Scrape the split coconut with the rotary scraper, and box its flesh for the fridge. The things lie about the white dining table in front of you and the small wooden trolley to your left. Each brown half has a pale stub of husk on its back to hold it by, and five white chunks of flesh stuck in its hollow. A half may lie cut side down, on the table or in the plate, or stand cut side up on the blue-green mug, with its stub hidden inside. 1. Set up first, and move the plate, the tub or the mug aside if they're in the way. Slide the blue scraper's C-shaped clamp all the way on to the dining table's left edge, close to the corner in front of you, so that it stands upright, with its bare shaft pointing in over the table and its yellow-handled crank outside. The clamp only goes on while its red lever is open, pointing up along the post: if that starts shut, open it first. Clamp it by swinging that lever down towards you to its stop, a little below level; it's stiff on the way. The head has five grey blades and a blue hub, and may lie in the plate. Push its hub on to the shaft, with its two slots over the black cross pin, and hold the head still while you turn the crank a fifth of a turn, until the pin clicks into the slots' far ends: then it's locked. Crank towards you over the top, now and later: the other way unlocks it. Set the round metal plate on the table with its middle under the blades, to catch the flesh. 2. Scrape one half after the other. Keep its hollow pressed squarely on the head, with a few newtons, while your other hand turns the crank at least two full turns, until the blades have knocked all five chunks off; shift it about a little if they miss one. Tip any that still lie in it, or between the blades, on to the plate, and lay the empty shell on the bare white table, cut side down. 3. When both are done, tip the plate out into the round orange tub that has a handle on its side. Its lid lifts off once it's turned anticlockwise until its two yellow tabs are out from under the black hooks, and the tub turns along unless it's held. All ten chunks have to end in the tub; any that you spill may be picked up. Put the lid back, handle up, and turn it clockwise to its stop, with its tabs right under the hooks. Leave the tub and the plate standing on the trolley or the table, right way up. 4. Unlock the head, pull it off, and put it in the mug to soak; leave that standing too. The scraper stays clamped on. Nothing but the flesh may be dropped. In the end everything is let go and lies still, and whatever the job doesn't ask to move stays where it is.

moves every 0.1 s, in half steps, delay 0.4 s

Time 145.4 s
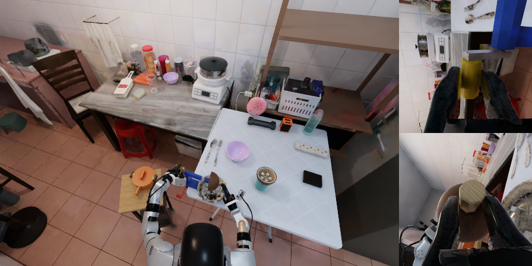C550 R527729356460477589511595529025e545730271 L473723379546535581487594467020e443715298

L505498496
L505498496
L506498498
L506498498
L506498498
R516502496 L502498499500500500527
R530502490 L500500500500500500527
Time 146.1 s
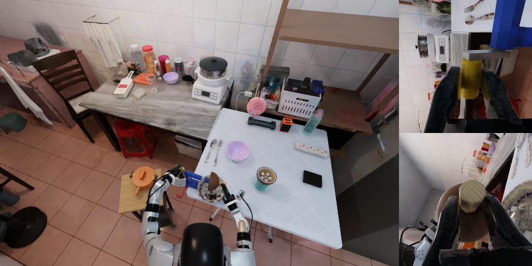C550 R527729356460477589511595529025e545730271 L473723378547535581488594467020e443715298

R542494487496500489490 L485490474497500499522
R547486488491502478490 L466480447495498498505
R536474492488502464490 L472470429484502481500
R526468496487502458490 L490464431473506464500
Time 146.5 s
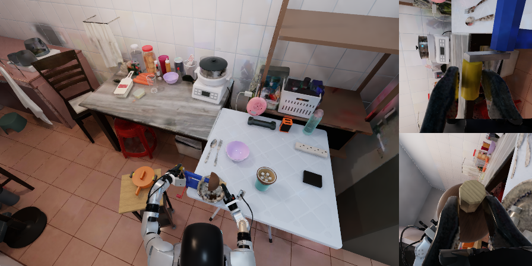C550 R527729355459477589511595529025e546730271 L473722378548534581488594468032e443715297

R522466496487500451490 L504470434462510453500
R524466495485500452490 L505476438457510451500
R527478493493502473490 L508482443455510451500
R530488494501504497490 L510484444454510449500
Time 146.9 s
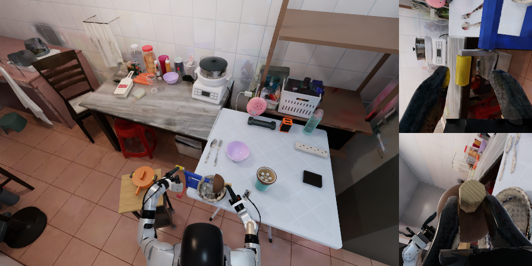C550 R534727353456492589529593522025e553728268 L471720367555537575495591459046e439717291

R531506496509506522490 L513488447454510449500
R531516496512506536490 L514490449454510449500
R528520500513508538490 L514490454456510453500
R526518500511508534490 L515492455454512456500
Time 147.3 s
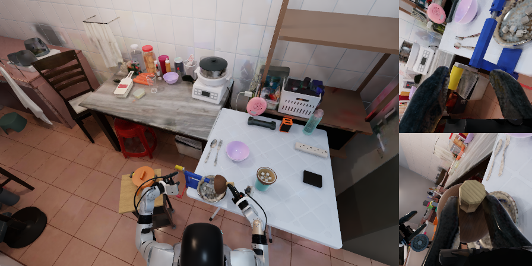C550 R536724352454506588546587518025e557725268 L473716357570535562517576437046e439719287

R520512501507506519490 L513494463459510462500
R515504500503506507490 L513496467465510467500
R510498503 L507500480477504481500e491498488
R509498501 L502504488486502493500e488496492
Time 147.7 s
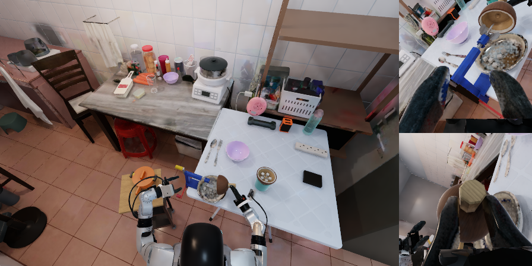C550 R538727351454492589528593523025e556726267 L476713349582527550529554421046e439721285

R509498501 L499508496493500499500
R509498501 L499510498
R509498501 L497512499
R509498501 L497512499494498502500
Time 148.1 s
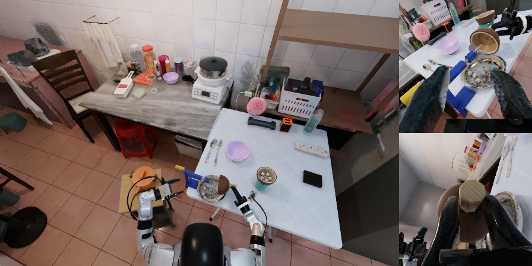C550 R540728351456488589523594524025e555727267 L478711345589519542533536413046e440721284

R509498501 L497512499494498502500
R509498501 L497512499494500502500
R509500501 L497512499494500502500
R509498501 L497512499494500502500
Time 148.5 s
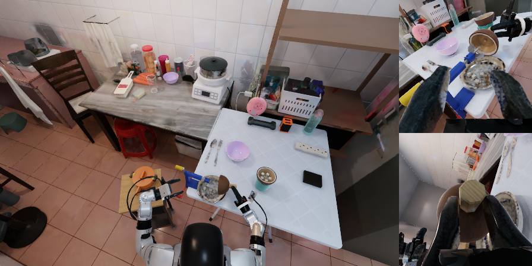C550 R539728351456488589523594524025e555727267 L478710345589518541533535412046e439721284

R509498501 L497512499494500502500
R507498501 L497510499494500502500
R507500501 L497510499494500502500
R507500501 L499510498494500502500
R514492507496502484490 L497510499494500502500
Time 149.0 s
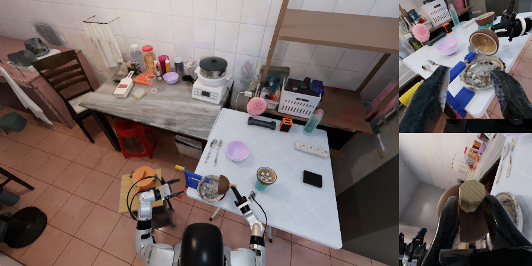C550 R540728351457488589523594524025e555727267 L478711345589518541533535412046e439721284

R519486514490504470490 L497510499494500502500
R525474520484504455490 L497510499494498502500
R527468524482504449490 L497510499494498502500
R530468527480506445490 L497510499494498502500
R531472529480506444490 L497510499
R529482534478508444490 L497510499
R529490540478508444490 L497508499
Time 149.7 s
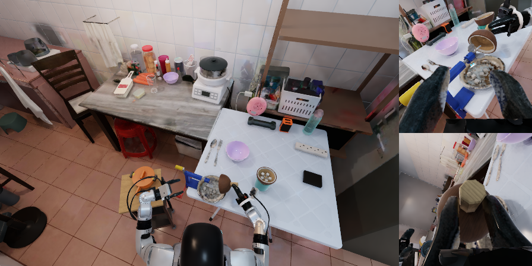C550 R543725354456506590545588516025e560724270 L478711345589518541533535412046e439721284

R523506547478506444490 L499508498
R525518552475508443490 L497508499
R524532559474510441490 L497508499
R523538564474510441490 L497508499
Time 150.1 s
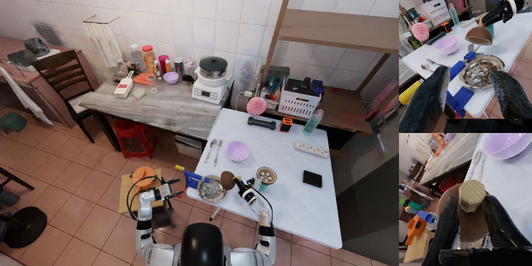C550 R546722359463528589570572506025e565718277 L478711345589519541534534412046e439721284

R524546570476512439490 L497508499
R520550572476510439490 L497508499
R521560565479510446490 L498508501
R525562557483510453490 L498508501
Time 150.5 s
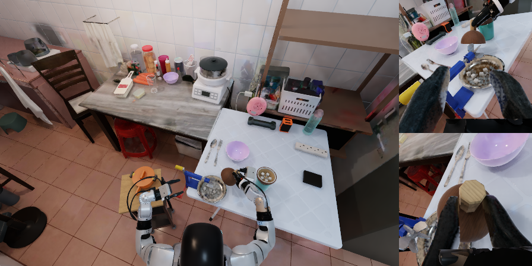C550 R546723368476549584589545499025e565710290 L478711345589519541534534412046e439721284

R527560536490510470490 L498506501
R528548521497508482490 L498506501
R527532513503506490490 L498506501
R514518514504504494490 L498506501
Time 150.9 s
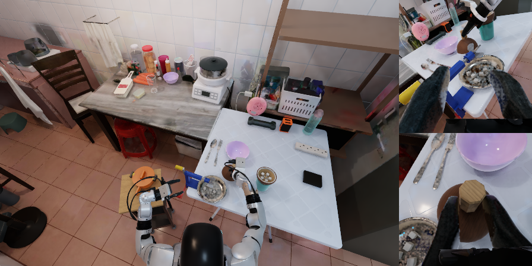C550 R546732380496564576599514494025e557703303 L478711345589519541534534412046e439721284

R513506510504502494490 L498506501
R510504504 L498506501
R511502500 L498506501
R510502498 L498506501
